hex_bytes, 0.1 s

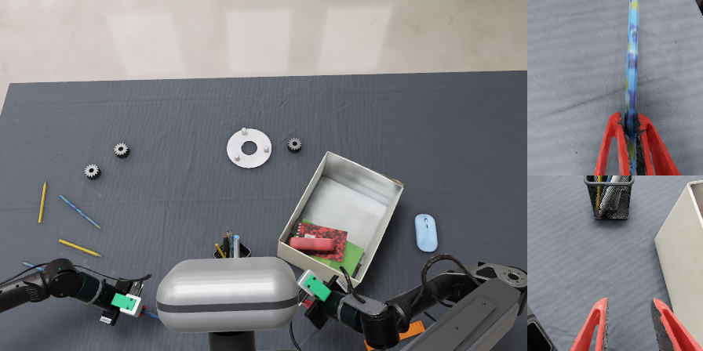R 96 1030 185, -50 76 41, 62 -1 79, 30. L -319 1153 169, 54 82 -18, -31 0 -95, 6. Camera 1208, 0 90 43, 100 0 0

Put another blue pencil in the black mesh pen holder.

800800800800800800A9D84877A7F88127AB944FFF
